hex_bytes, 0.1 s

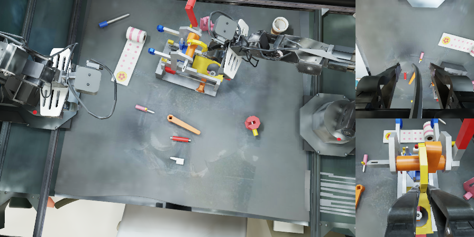R 85 736 332, -71 66 26, 32 -3 95, 8. L -242 668 184, 22 98 -2, 9 0 100, 48. Camera 919, 1 98 19, 100 -1 0

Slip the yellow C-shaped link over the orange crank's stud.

7FC8028148018647F9F248008008008008008002DD
